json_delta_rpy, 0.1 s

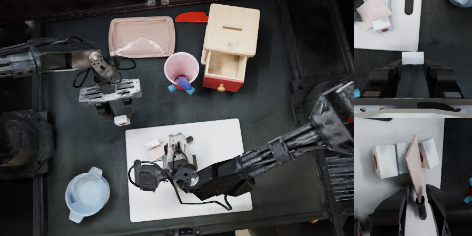R -71 17 43, 42 27 -87, 90 2 44, 26. L 36 143 87, -42 -3 -91, -5 100 -1, 35. Camera -111 -7 714, 19 -1 -98, -12 -99 -1

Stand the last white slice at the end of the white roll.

{"right": {"position": {"x": -0.5, "y": 1.0, "z": 0.4}, "rotation": {"roll": 0.2, "pitch": 0.1, "yaw": 0.1}, "grip": 0.00}, "left": {"grip": 0.00}}
